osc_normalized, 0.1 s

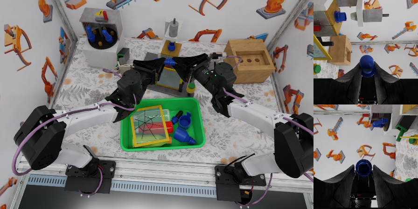R 361 -22 285, 76 65 0, 0 1 -100, 35. L 358 37 284, 95 -30 -1, 0 -1 100, 22. Camera -131 35 850, 47 1 -88, 5 -100 1

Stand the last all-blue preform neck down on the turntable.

[-0.067, -0.047, -0.017, -0.007, 0.014, 0.006, 0.08, -0.009, 0.042, -0.009, 0.004, 0.010, -0.025, 0.79]
